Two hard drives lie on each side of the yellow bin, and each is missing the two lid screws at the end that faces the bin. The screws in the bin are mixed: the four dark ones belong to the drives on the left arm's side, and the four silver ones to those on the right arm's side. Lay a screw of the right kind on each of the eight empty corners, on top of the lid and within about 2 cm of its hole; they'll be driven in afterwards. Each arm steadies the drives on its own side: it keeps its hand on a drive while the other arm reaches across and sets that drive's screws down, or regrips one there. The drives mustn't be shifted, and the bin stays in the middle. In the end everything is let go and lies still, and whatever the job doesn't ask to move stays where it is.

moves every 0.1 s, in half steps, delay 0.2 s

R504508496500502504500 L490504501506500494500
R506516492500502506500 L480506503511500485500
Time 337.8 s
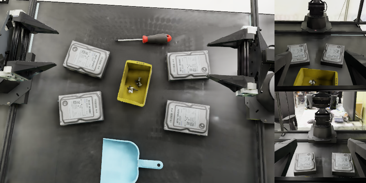C578 R453613297599489493493501400069 L539620291401504509509498600068

R513540483501506514500 L454512507520498471500
R518556473501510522500 L436514510530496460500
R520576465504514530460 L417528515543490447460
R518590457504516534460 L407538517548484437460
R513604451506518538465 L403554522552474429463
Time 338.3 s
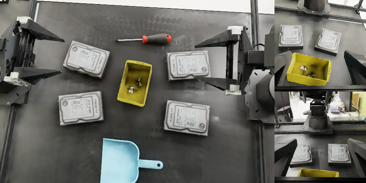C578 R455621292599500488488501401056 L529627293405529509502476597054

R507614446506518542484 L403566522548470423483
R497620444509520544494 L409580523541462421494
R489624445511520545500 L417588521541454419500
R477624449513520545500 L431590522533450422500
R469620452513520545500 L443590521526448424500
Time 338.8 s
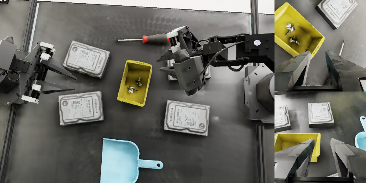C578 R455646281591532475473501404021 L509646297437577507451453574018

R459612456514520541500 L459590518514450429500
R456606463514518539500 L471588518506452432500
R454594471514516535500 L481576513498460436500
R455582479514516531500 L489568511493468440500
R461564486512512525500 L492542506489480455500
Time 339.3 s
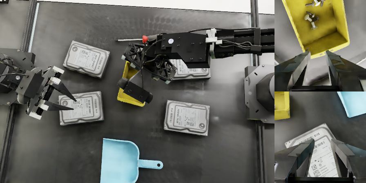C578 R446670272572561468459500409021 L502671300489599501409490539018

R465550492509510519500 L496522504490490469500
R478530495505504512500 L494498502493498484500
R486516499502502506500 L494484502496502494500
R492506500 L492474502
R496504500 L492470502
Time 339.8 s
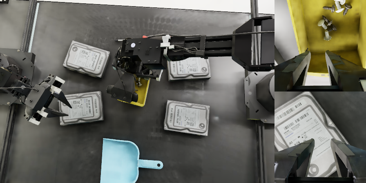C578 R440679269561572468453500412021 L502682301516599496406517531018

L492468502498502506500
L492470502500500508500
L492470502500500508500
L492472502500500506500
L494472502500500506500
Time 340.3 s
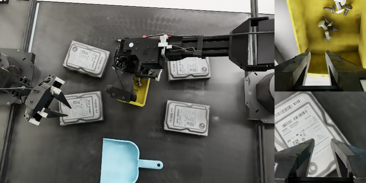C578 R440680270561573468453500412021 L501682301517598495407518531018

L494478500
L496484500
L498492500
hold
hold
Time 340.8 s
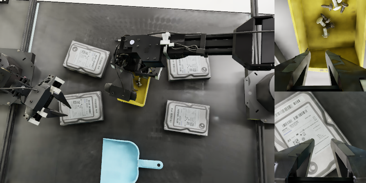C578 R439680270561572468453500412021 L501679301515599495406515531018

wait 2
R496502502 L498508500
R492508504 L496518500
R484516509 L494538500
R479524511 L496554500
R477528513 L500572498
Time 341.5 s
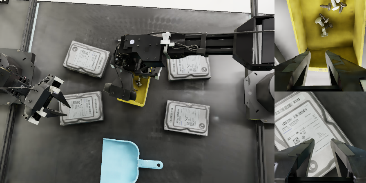C578 R438681270561572467452501412021 L499679301512599496406513531018

R475532513 L506584498498500494500
R479526511 L512578497498500492500
R484518509 L514566497500500492500
R490512507 L514550499500500492500
R494508504 L516538499500500492500
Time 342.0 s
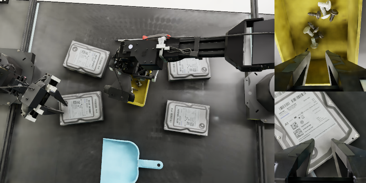C578 R434686273561572467452501412021 L498688301511599495406511531018

R496506502 L516532499500500492500
R498504502 L518532499499500490500
R498504504 L518532497499500490500
R498504504 L516530497500500492500
R496504502 L512524497
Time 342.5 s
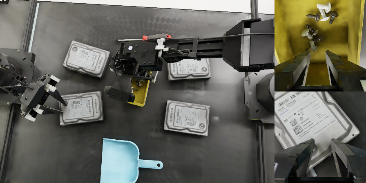C578 R434686273561572467452501412021 L498689301511599496406512531018

R498504504 L508514498
L504508498
hold
hold
hold
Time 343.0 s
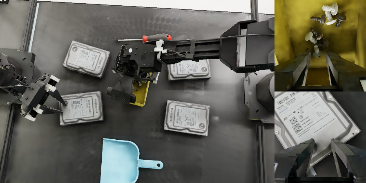C578 R433687273561572467452501412021 L500692301514599495406515531018

R500500500 L500500500500500500482
R498502500 L500500502500502500482
L498480502500500500491
R498502502 L498460502500500500491
R498502500 L484426493498504506491
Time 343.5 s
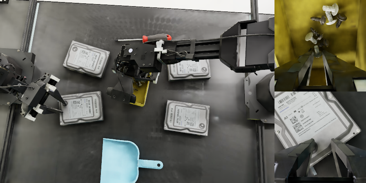C578 R433687273561573468453500412021 L500692301515599495406515531010

L465392486499508514491
L436380462498518528491
L418388437498524536491
L400422404497530544491
L389446386495532550491
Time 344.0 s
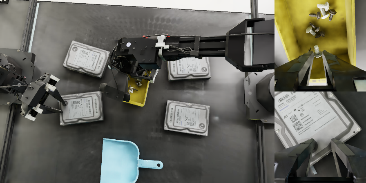C578 R433687273561572468453500412021 L494679298508599493410510542010

L385466383495532554491
L387476386495532552491
L404498405497528544491
L419520421496522538491
L445532449498512526491
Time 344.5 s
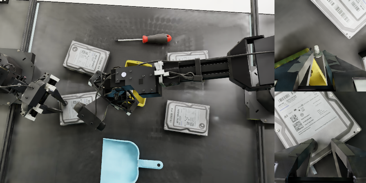C578 R433687273561572468453500412021 L473677275473596494425483564010

L466536474499506516491
L485530491500502506491
L492520496
L494506494
L494498494
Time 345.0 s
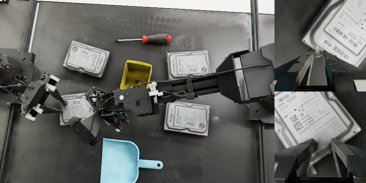C578 R433687273561572468453500412021 L467685269463593495431476569010

L496494494
L496492494
L496492494
L496492494
L498492494
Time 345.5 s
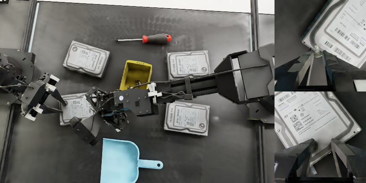C578 R433687273561572468453500412021 L467686269463593496431476569010

L496492496
L498494498
L496494500
L498496500
L498496500
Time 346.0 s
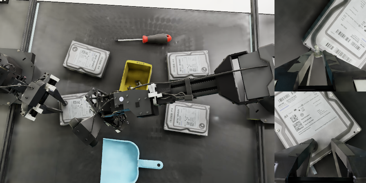C578 R433687273561572468453500412021 L466686268462593495431476568010

L498496500
hold
hold
hold
hold
hold
hold
hold
hold
hold
R500500500
R498502502 L498496500
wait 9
R498502500
R498502500
R498502502
R496504502
R496504502
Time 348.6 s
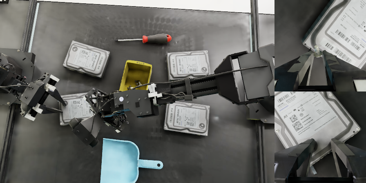C578 R433687273561572467453500412021 L466686268462593495431476568010

R496504502
R498504502
R496504502
R498504502
R498504502
R498504502
R498504502
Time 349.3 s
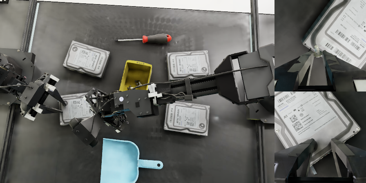C578 R433687273562571467452500412021 L466686268462593495431476568010

R496504502
R496504502
R498504502
R498504502
R498504502
R496504502
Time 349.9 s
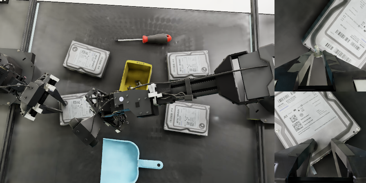C578 R433687273562571467452500412021 L466686268462593495431475568010

R498504502
R498504502 L496500496
R498504502 L492500492
R498504502 L494504492
R498504502 L498512492
R498504502 L502518492500500498514
R498504502 L504520492500500496514
R498504502 L506522492500498496511
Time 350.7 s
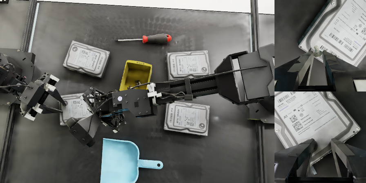C578 R433687273562571467452500412021 L464683268460592495432474569011

R498504502 L506522494
R496504502 L506522494
R496504502 L506520494
R498504502 L506520496
R498504502 L504498498
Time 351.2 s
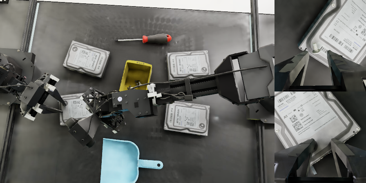C578 R433687273562571467452500412021 L464683268460592495432474569022

L504474500
R496504502 L515448511500512492500
L523422521497524490500
L540420540495546484500
L555432557493562478500
